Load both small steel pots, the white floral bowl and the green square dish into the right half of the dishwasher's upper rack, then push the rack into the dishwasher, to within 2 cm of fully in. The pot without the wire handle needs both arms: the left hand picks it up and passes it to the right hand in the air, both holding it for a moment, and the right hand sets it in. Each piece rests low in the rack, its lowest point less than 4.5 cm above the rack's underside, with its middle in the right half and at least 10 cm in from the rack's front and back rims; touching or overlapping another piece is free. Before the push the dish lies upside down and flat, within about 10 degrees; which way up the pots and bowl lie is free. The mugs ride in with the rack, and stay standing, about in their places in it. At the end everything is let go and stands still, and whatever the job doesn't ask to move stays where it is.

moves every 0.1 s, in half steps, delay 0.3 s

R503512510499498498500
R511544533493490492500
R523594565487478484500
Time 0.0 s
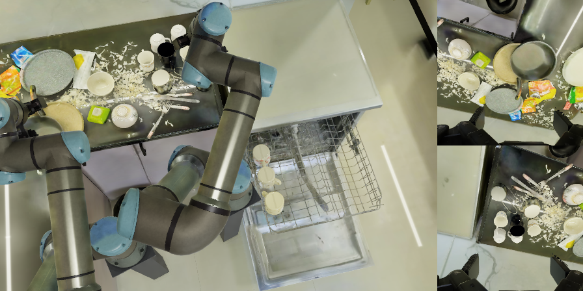C569 R480767439478587544411500454087 L360768377477587543412500453088

R529646589481468478500
R528692599476460474500
R518726590473452472500
R509748573469446469500
R500754546470444471500
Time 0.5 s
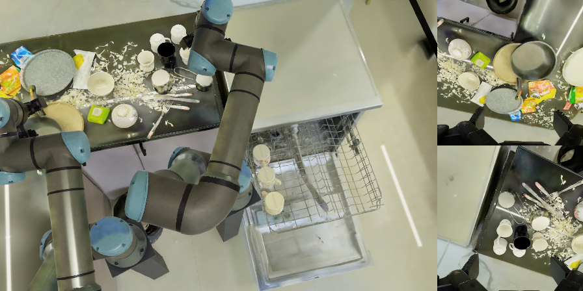C569 R484785451481592534419505442087 L360768377477587543412500453088

R495742519472448474500
R492712498477454479500
R492666486481464483500
R495606487487476489500
R498548492493488495500
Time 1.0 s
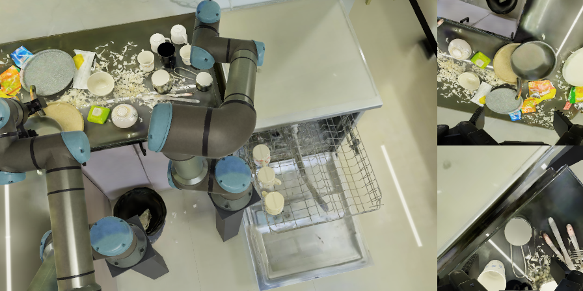C569 R485838463494600508449504414087 L360768377477587543412500453088

R499512498
hold
hold
hold
R499512503
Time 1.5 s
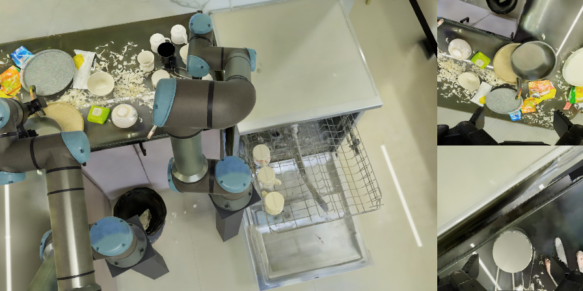C569 R484856461500600500462499407087 L360768377477587543412500453088

R499524503
R498534501
R499530498
R499530498
R500530500
R499534498
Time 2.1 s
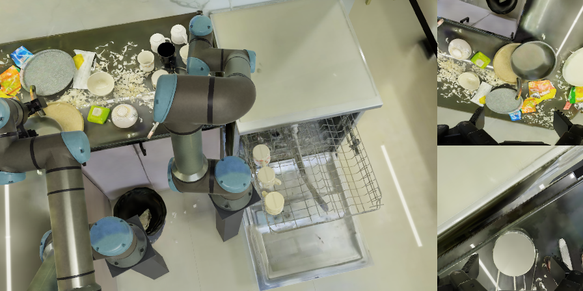C569 R484860462500600500462500407087 L360768377477587543412500453088

R499534498
R501536497
R502528499
R502518499
R500512500
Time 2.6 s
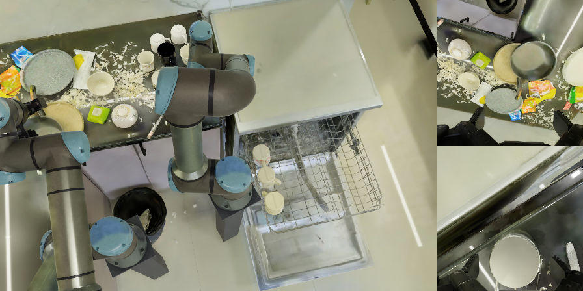C569 R484867462500600500462500407087 L360768377477587543412500453088

R501508497500500500460
R501506497500500500460
R501500497500500500460
R500500500500500500460
R500500500500500500460
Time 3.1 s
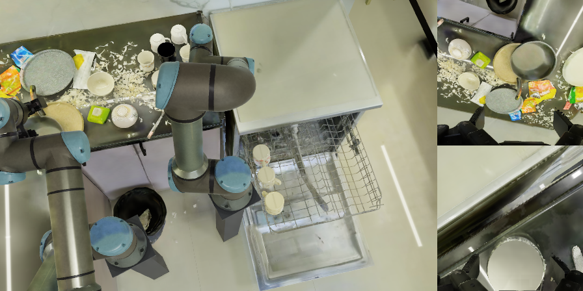C569 R484871462500600499462499407071 L360768377477587543412500453088

R500500500500500500460
R500500500500500500460
hold
hold
hold
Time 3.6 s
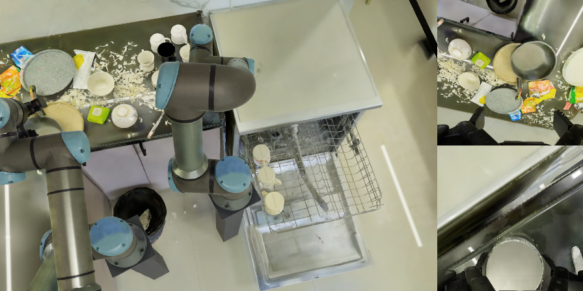C569 R484871462500600500462500407066 L360768377477587543412500453088

hold
R518488492
R535474485
R557448475
R562434472
R563420469
R558416472
R548424475
R540436482
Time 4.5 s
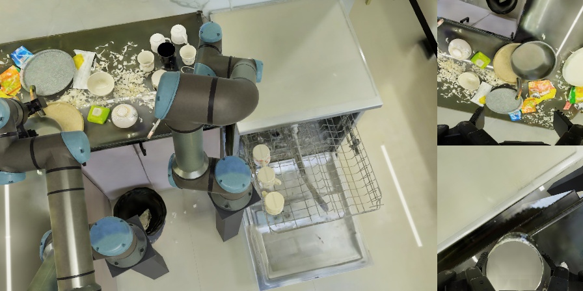C569 R494861457500600499463499407066 L360768377477587543412500453088

R522466490
R510484497
hold
hold
R506498503
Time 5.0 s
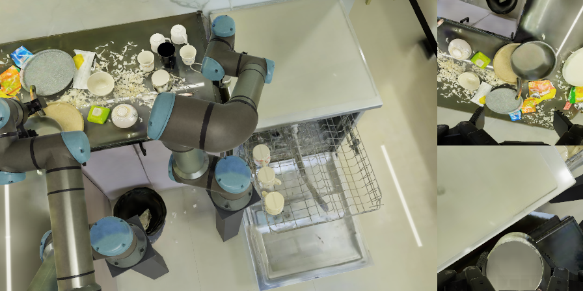C569 R503848453500600499462499407066 L360768377477587543412500453088

R527500503500502500490
R558504502500504500490
R591508499500506500490
R620512493500508500490
R643512482500510500490
R661514468500510500490
R674516451500510500490
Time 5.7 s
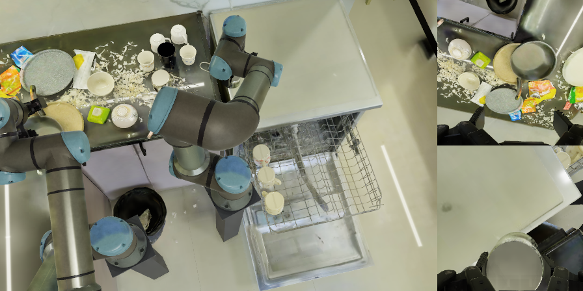C569 R514849453500600500460500408066 L360768377477587543412500453088

R681518435500512500490
R684518415500512500490
R679518398500512500490
R669518380500512500490
R653518369500514500490
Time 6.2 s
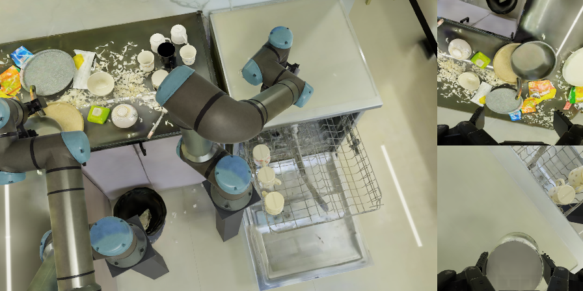C569 R552852443500600500453500412066 L360768377477587543412500453088

R637518359501512502490
R619516356501512502490
R600516359501510502490
R580514368500510500490
R562512381500508500490
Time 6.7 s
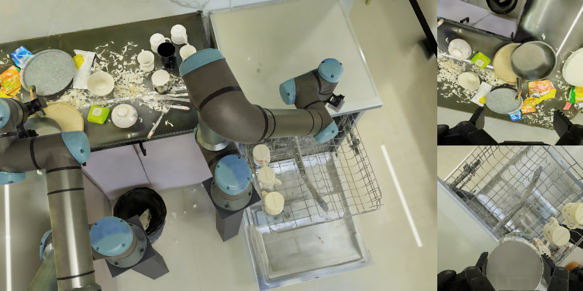C569 R587855415500600500444500417066 L360768377477587543412500453088

R545510399500506500490
R531508423498504501490
R516506455
R506504478
R502500495
